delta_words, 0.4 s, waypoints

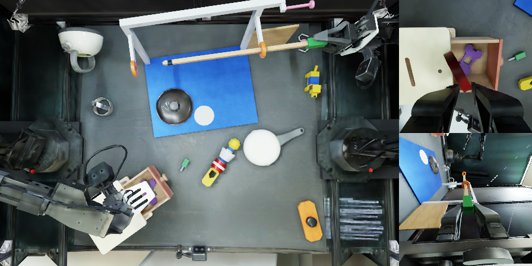R 277 644 269, -99 -1 -15, 0 -100 1, 20. L -172 715 -140, 1 100 0, 82 -1 57, 16. Camera 870, -1 100 6, 100 1 0

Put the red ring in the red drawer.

R right 0 tipaway 0 close 12 L left 6 down 37 near 5 tipleft 3 close 16
